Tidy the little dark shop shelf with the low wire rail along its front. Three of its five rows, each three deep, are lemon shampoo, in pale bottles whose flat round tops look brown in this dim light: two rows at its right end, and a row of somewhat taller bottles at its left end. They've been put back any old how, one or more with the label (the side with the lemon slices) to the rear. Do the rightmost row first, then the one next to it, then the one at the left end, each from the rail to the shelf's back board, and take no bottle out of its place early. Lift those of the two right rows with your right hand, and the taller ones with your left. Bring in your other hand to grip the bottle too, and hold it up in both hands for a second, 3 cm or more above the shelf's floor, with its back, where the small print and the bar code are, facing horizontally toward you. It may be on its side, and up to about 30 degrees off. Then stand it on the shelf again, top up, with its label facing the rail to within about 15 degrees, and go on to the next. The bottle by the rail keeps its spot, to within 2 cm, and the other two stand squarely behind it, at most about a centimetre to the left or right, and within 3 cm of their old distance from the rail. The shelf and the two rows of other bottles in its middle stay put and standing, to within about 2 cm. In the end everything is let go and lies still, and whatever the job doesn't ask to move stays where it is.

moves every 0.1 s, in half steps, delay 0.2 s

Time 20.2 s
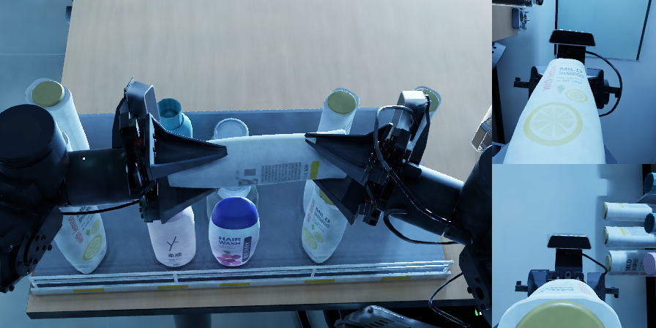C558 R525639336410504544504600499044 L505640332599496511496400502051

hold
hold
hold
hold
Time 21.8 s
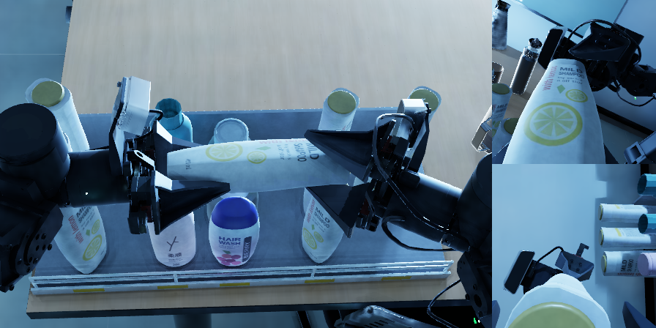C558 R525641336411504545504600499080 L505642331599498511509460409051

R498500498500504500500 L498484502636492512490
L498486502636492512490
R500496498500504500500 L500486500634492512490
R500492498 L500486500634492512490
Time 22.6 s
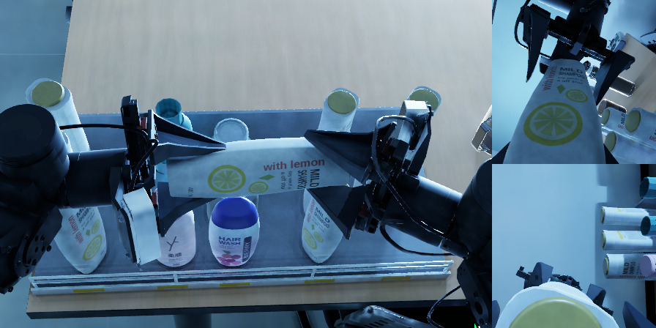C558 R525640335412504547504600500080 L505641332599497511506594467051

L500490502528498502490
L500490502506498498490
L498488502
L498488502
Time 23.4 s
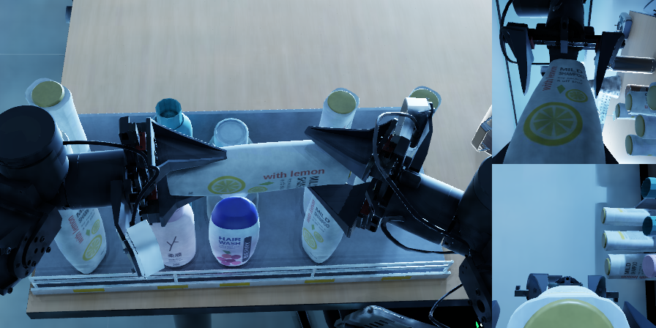C558 R525639335412504548504600500080 L505641332599497511503600499051

hold
hold
hold
hold
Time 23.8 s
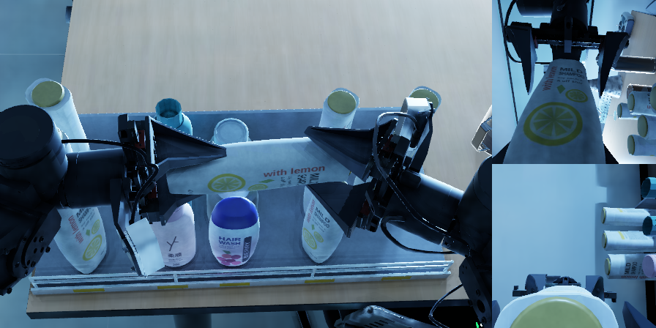C558 R525639335412504548504600500080 L505640332599496512504600499051

R502500498502502500500
R506502496
R504504496502502500460
R502506500502502500460
R502502500502502500460
R502502500502500500460
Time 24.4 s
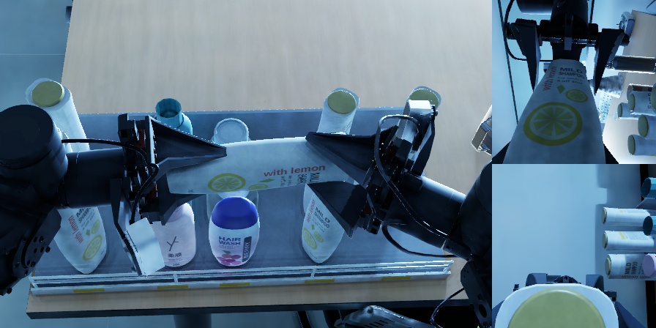C558 R526639335413504548504600500068 L505640332599496512504600499051

R502504502500500500460
R502504500500500500460
R500504500500500500460
R500498500 L498506500500500500534
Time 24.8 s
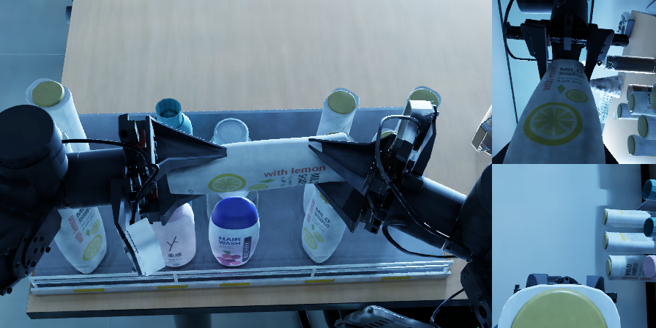C558 R526639335413503549504600501043 L505640332599496512504600499051

R500494500502500500490 L496510500500500500534
R500490498 L486518499498500500529
R500480498508500502490 L476536501494500502510
R508476500510500499490 L458538498492500504500
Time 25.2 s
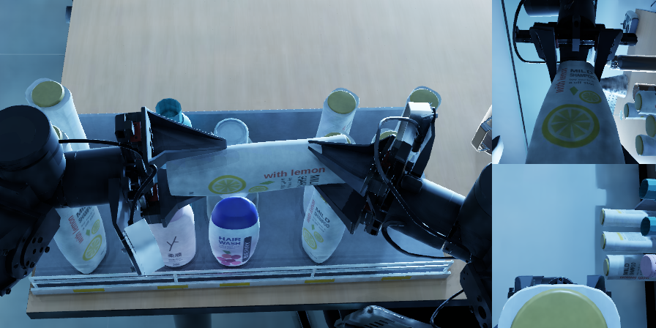C558 R526640335413504549505600500043 L504638331599494512506600503079

R514472501510500495490 L444532493490502505500
R526468501511498483490 L436526492490502503500
R534466504511498475490 L438530492488504503500
R546468505510496467490 L452530493488504503500
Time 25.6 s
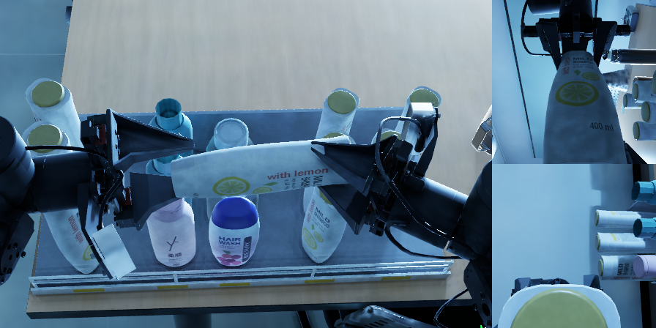C558 R527640335413508549509600499043 L496639331599493513506600504084

R550476505508496460490 L466528494490504503500
R552478503509494456490 L484526497490502503500
R552480501509494456490 L494526500488502503500
R552482501507494456490 L500526500488502501500
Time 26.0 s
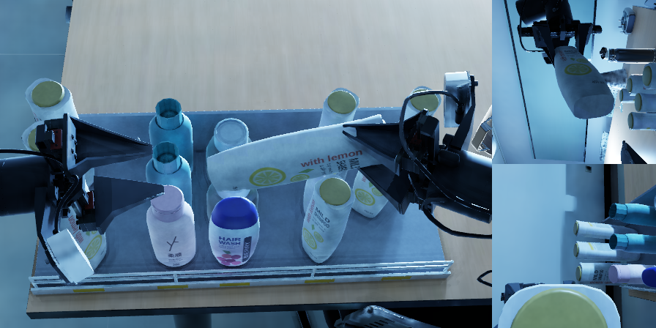C558 R536636338417522551527596502043 L487640330599494512506600505084

R552482501506494458490 L500526502488502501500
R550482501506494458490 L500526502488502501500
R550482501506494458490 L500526502488502503500
R548486501506494458490 L500522502490500501500
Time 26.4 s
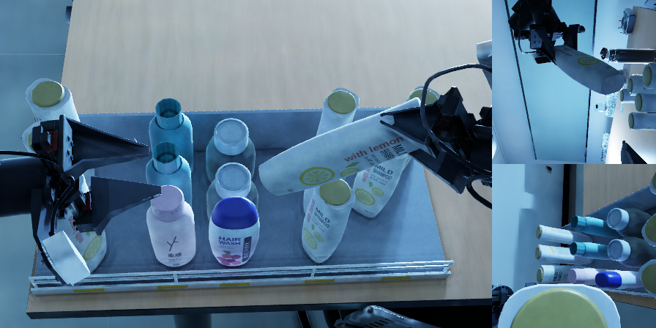C558 R548634341428547551557582504043 L487640329599494512506600505084

R548490501506494458490 L500514502494500502500
R544498503506496460490 L500506502
R544502505506496460490
R540514506506496460490
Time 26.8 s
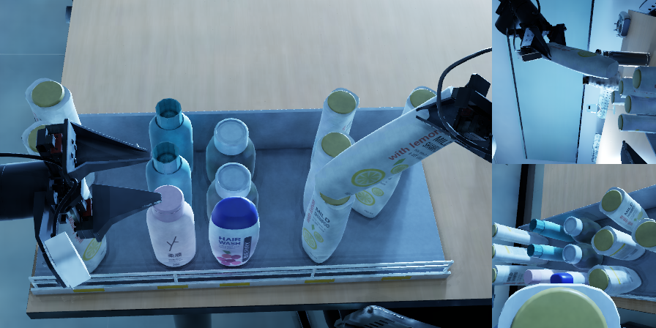C558 R558633343444565552578562506043 L487643329599495512505600500084

R538524508506498460490
R527540510508500460490
R519552513510500463490
R509552515514498469490
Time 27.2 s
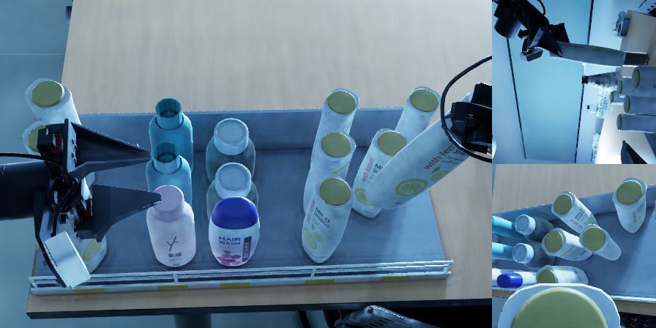C558 R567640344464577552592539506043 L487643330599496512505600500084

R505552520516500473490
R501552520515500477490
R499552520515500481490
R499550520515502483490
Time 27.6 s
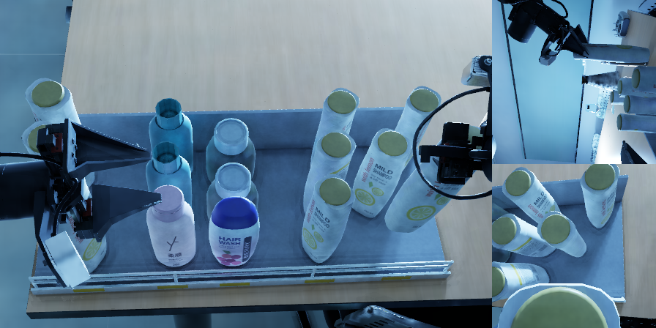C558 R569655345481583553598518506043 L487643330599496512505600500084

R497550520515502485490
R497550520515502487490
R497548520515502491490
R497520518512500495490
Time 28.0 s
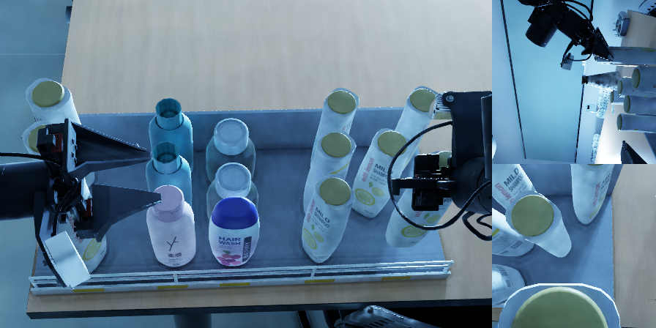C558 R569669345491584554600506507043 L487643330599496512505600500084

R497512518512500497490
R497514518512500497490
R497516514510502497490
R499510512510502499490
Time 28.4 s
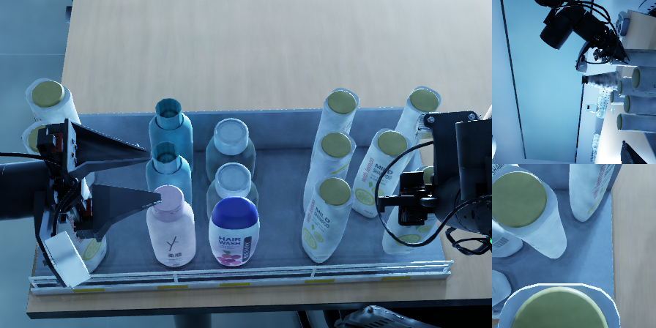C558 R569679346495583556600502507043 L487643330599496512505600500084

R499504514512502499490
R499502514510500501490
R499496514510500501490
R499498510508500500490
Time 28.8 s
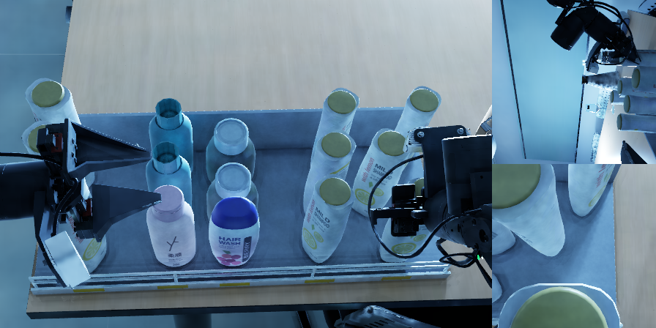C558 R569684346496582556600500507043 L487643330599496512505600500084

R500504508
R500510506
R500508504
R500508496496500500520
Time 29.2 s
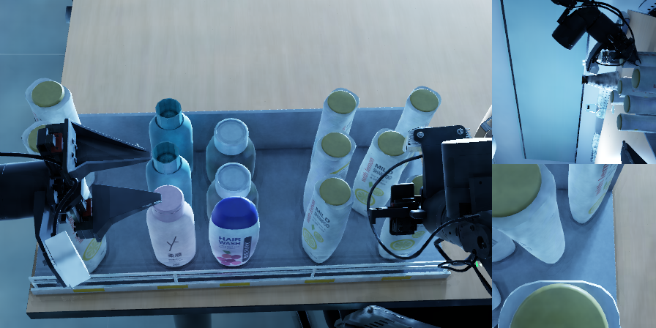C558 R568685348496580560600500507043 L487643330599496512505600500084

R501510488490500499520
R501510488490500499518
R500504492
hold
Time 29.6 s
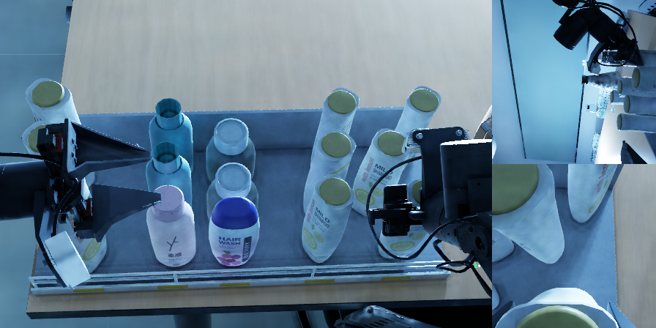C558 R569686348496580559600500507059 L487643330599496512505600500084

hold
hold
hold
hold
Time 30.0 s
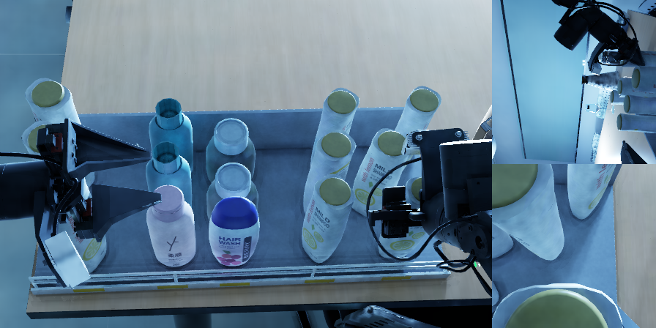C558 R569686347496581558600500507062 L487643330599496512505600500084

hold
hold
hold
hold
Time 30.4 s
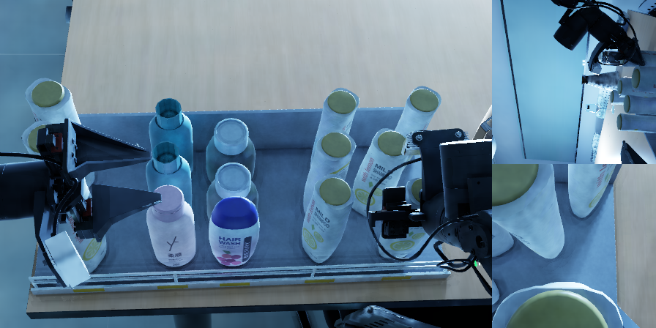C558 R569686347496582557600500507062 L487643330599496512505600500084

hold
R500492500
R500486500
R500474502500498500500
R500464502498494500500
R498448508496484498500
R499440512492478498500
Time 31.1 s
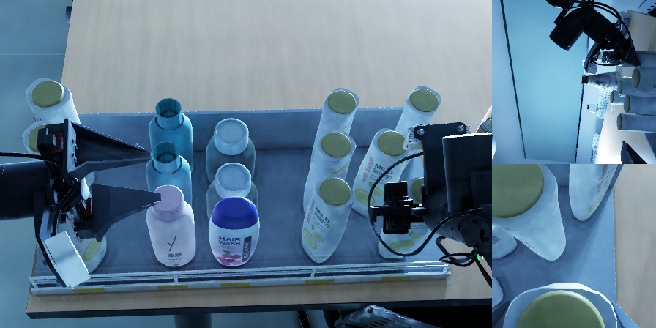C558 R568682347495582558600500508062 L487643330599496512505600500084

R496450508490468495500
R494464502488462495500
R490482501486458493500
R490488505486458493500
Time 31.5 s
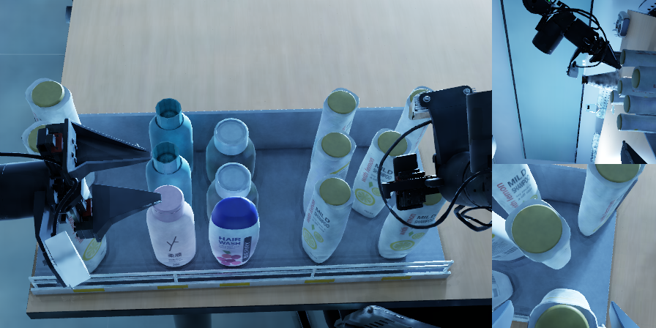C558 R568671350488583554598499522062 L487643330599496512505600500084

R487494513488458493500
R487496519488458495500
R487502521488460495500
R487508515490466497500
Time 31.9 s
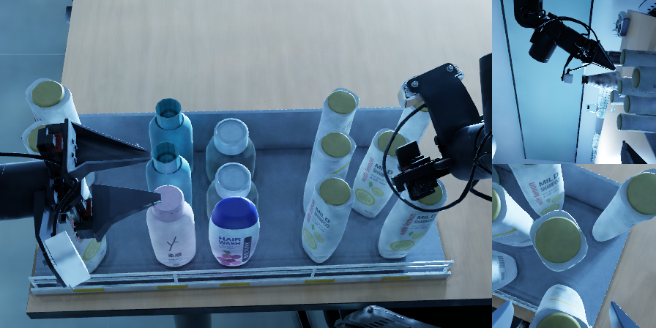C558 R566668353479587544589499545062 L487643330599496512505600500084

R489508511492472498500
R492504504494484500500
R494504504496486500500
R494506506496486500500
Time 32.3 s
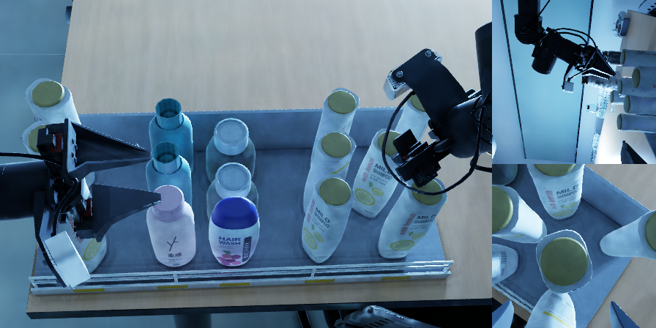C558 R564669357473590535579499561062 L487643330599496512505600500084

R493508510494484500500
R494508504494488500500
R494506502496488500500
R494504502496490500500
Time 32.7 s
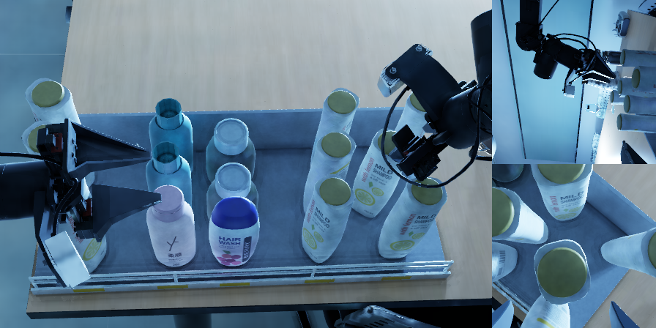C558 R563669360472591531574500567062 L487643330599496512505600500084

R494504502498492502500
R496504496
R496500496
R498502496
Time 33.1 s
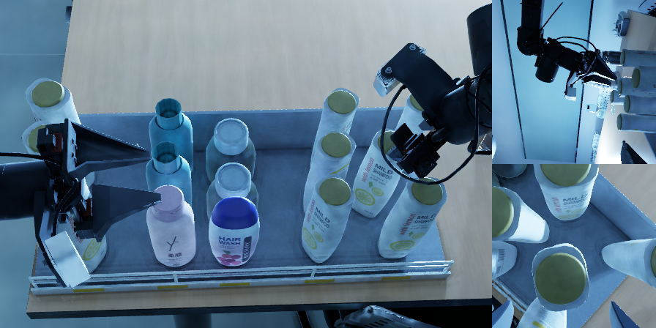C558 R563670361471591529571500571062 L487643330599496512505600500084

R498500496
R498500496
R498502496
hold
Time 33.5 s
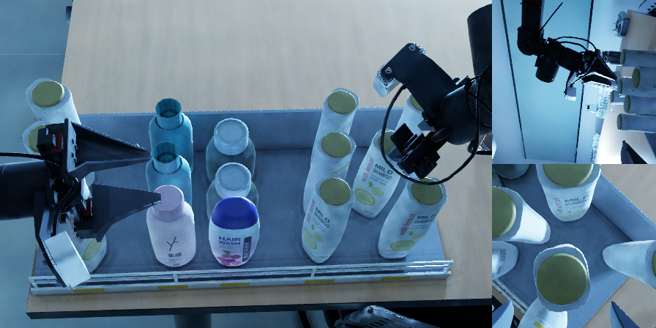C558 R563670361470591528570501571062 L487643330599496512505600500084

hold
hold
hold
R494502506
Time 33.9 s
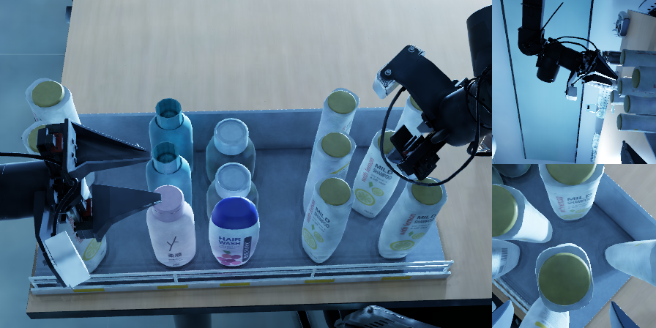C558 R562671360470591528570502571062 L487643330599496512505600500084

R489508511
R487532519
R485554523
R489560519
R493554516
R497538512
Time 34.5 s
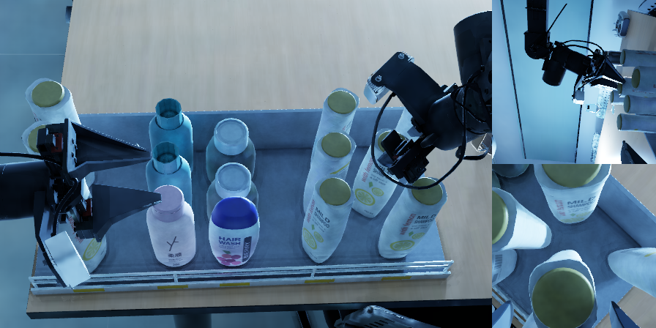C558 R561677362469591527570502572062 L487643330599496512505600500084

R499524510
R502506508504504498460
R502500506502504498460
R502498504502502498460
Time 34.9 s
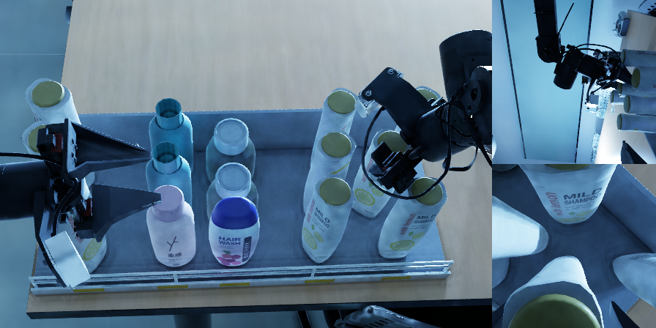C558 R560684363469591527570503572056 L487643330599496512505600500084

R502498502502502498462
R502498502502502498462
R502498504502502498462
R502490504 L500500500494500500500
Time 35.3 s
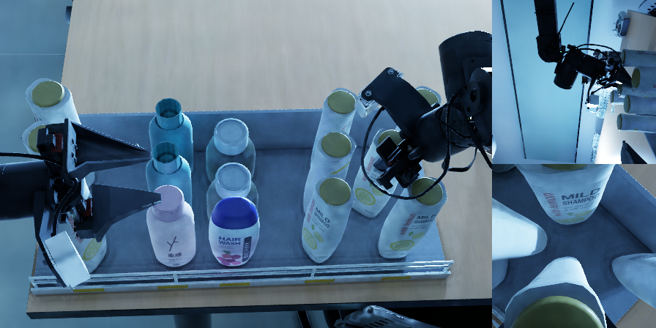C558 R560684363469591527570502571039 L487643330599496512505600500084

R500482506504500498490 L500498500490500499500
R500456506506502500490 L500496500480500499500
R496432506510502507490 L500496498474500497500
R500418500510504509490 L500494498470500496500
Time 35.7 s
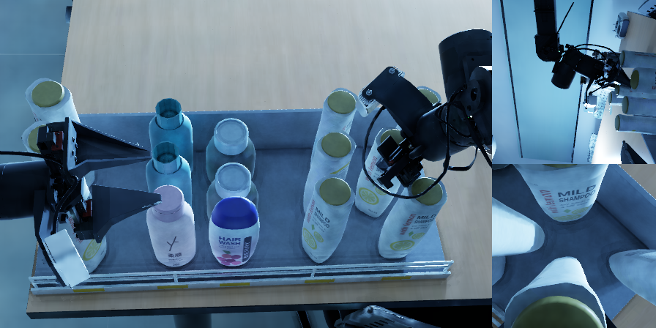C558 R561683363472592528571501570039 L487643330599496512505600496084

R504416494509504511490 L500492498468500496500
R504422492509504513490 L500494498470500498500
R507422490511508515490 L500494498472500498500
R507416488513510517490 L500494498472500498500
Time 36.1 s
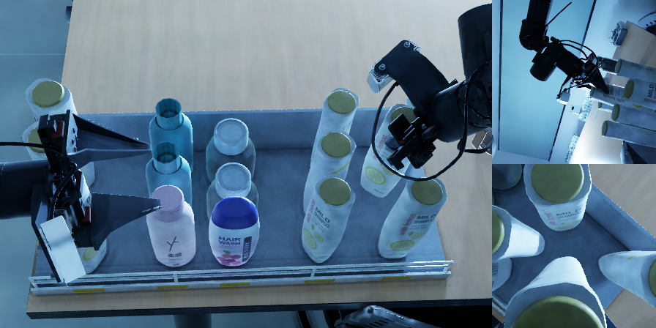C558 R562670364470590533573499568039 L487642329599496512506597478084

R507408486515510519490 L500494498470500496500
R500432492511506515490 L500496498480500497500
R501436486511508517490 L500496498480500497500
R503430482511510521490 L500494498476500499500
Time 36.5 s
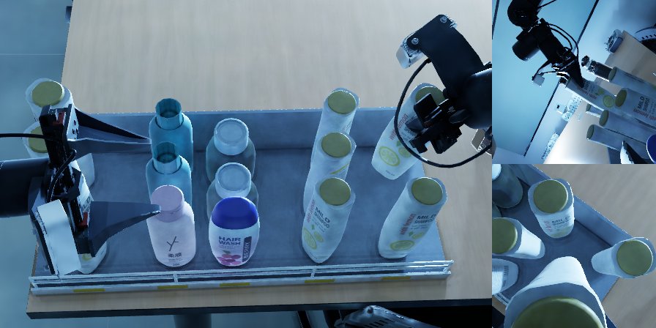C558 R564659362468586540577500563039 L487642329599497512507593464084

R503412478514512527490 L500494498472500498500
R499406474514516533490 L500492498466498498500
R492410467512516537490 L500494498462498496500
R488434473508510531490 L500494498470500496500
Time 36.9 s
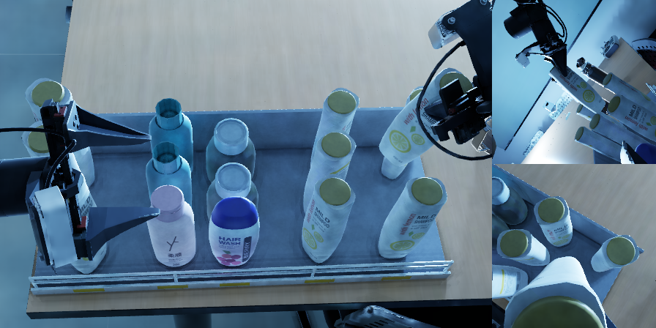C558 R567646359464580548583505555039 L487641329599498512508586449084

R475446475502506534490 L500494498470500496500
R465452474496506540490 L500492498464500496500
R456456471489504547490 L500492498458500496500
R448456469489502549490 L500492496456500495500
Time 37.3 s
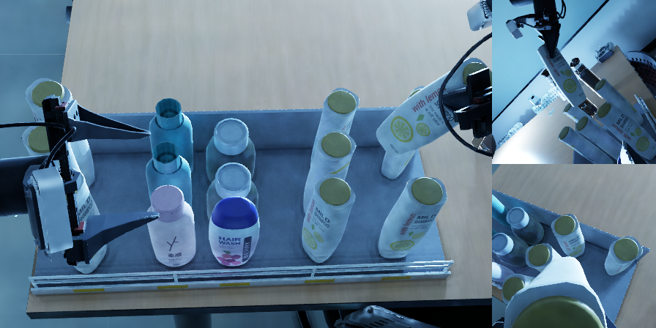C558 R567637354457573553586516548039 L486641329599498513510576435084

R444466471487500549490 L500492496454500495500
R441472475485498549490 L500490496454500497500
R441476479485498549490 L500490498456498497500
R437478480485496549490 L500492498456498495500
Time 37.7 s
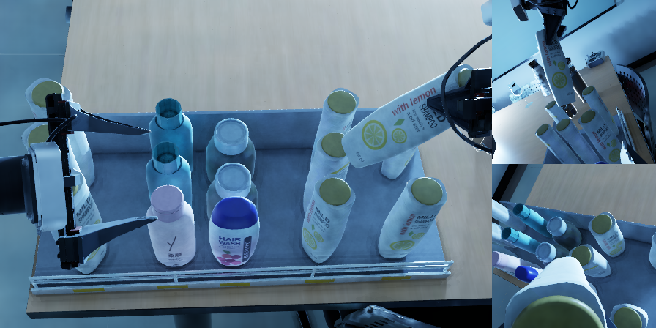C558 R561633348443567548582542539039 L486640328599499513511556418084

R435478478487494549490 L500494498460498496500
R435478478487492551490 L500494496466500496500
R437478478487492551490 L500494496474500497500
R437478478489492551490 L500494496482500497500
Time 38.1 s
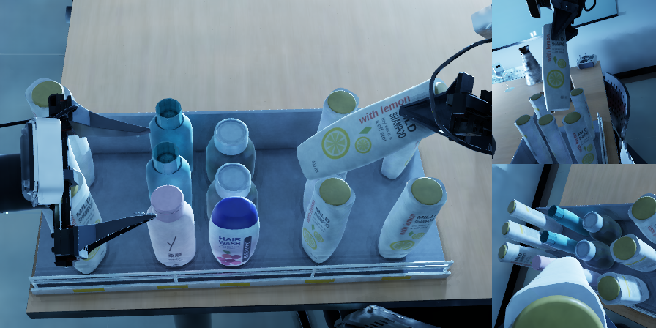C558 R552634344428556541568568527039 L486638328599501514513530406084

R439480476489492551490 L502494498490500499500
R439482476489492551490 L502494498
R441482477489492551490
R441482477489492551490
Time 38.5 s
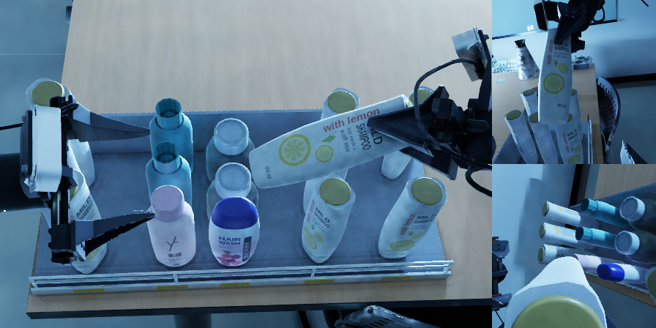C558 R542636341417541537549585517039 L486638328599501514513520403084

R447478479491490548490
R453474479494490542490
R463474482496492534490
R471476484498494528490
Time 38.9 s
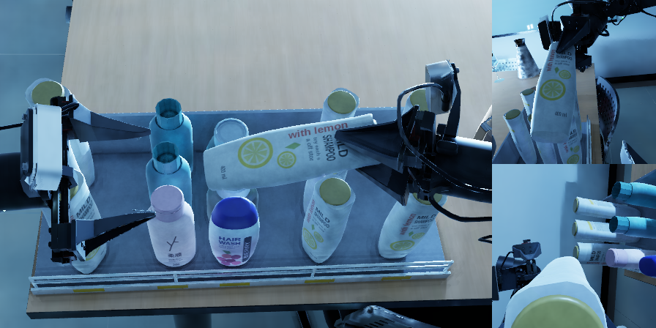C558 R533639338409522535525597505039 L486638328599501514513519403084

R477478487501494522490
R481480487503494518490
R483480489503496516490
R486480491505496512490
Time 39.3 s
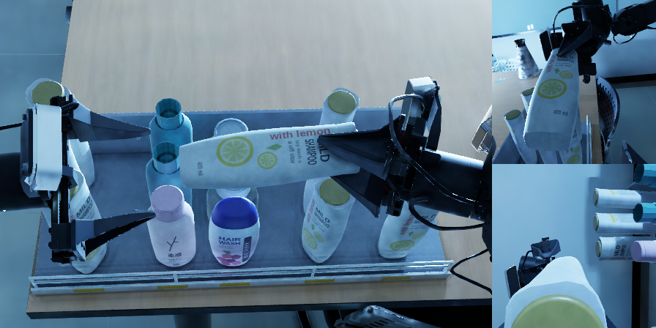C558 R529639336406510533510600499039 L486637328599501514513519403084

R488482493505498510490
R488484495505500512490
R490484495505500510490
R496480498508500506490
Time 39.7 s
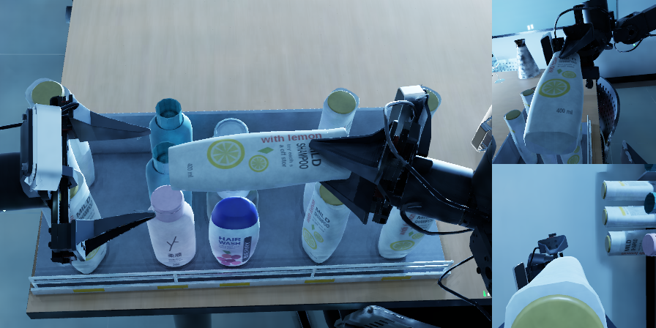C558 R526639335405504532503600495039 L486637328599501514513519403084

R500480500510500503490
R500482500510500503490
R500482500510500503490
R500482500510500501490
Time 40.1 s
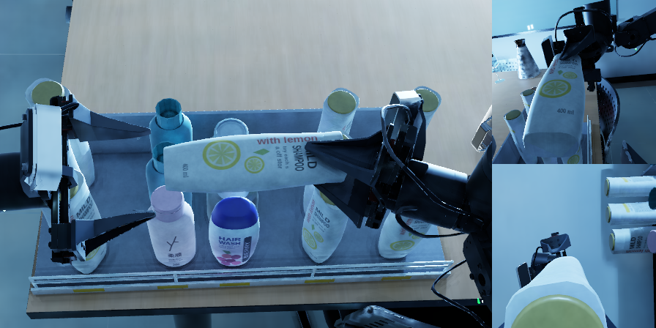C558 R525640334405502531500600494039 L486637328599501514513519403084

R500486500508500500490
R500490500
R500492500
R500494500
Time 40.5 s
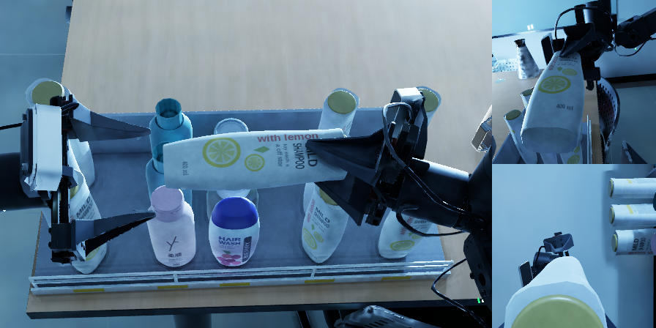C558 R525638334405501531500600496039 L486637328599501514513519403084

hold
hold
hold
L508502504498500498500
